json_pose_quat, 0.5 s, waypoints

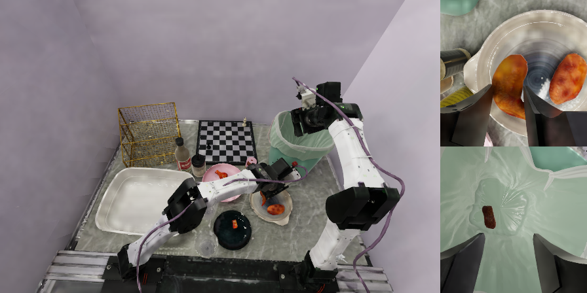R 473 -309 274, 67 1 -74, 26 -94 22, 61. L 308 -193 67, 36 -46 -81, -88 -45 -15, 37. Camera -75 20 809, 63 1 -77, 4 -100 3
{"right": {"position": [0.473, -0.309, 0.274], "rotation": [0.058, 0.920, 0.161, 0.353], "gripper": 0.061}, "left": {"position": [0.308, -0.193, 0.067], "rotation": [0.097, 0.799, -0.517, 0.291], "gripper": 0.037}}

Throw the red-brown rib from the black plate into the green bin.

{"right": {"position": [0.475, -0.321, 0.285], "rotation": [0.069, 0.917, 0.145, 0.365]}, "left": {"position": [0.304, -0.197, 0.039], "rotation": [0.099, 0.796, -0.522, 0.288], "gripper": 0.033}}
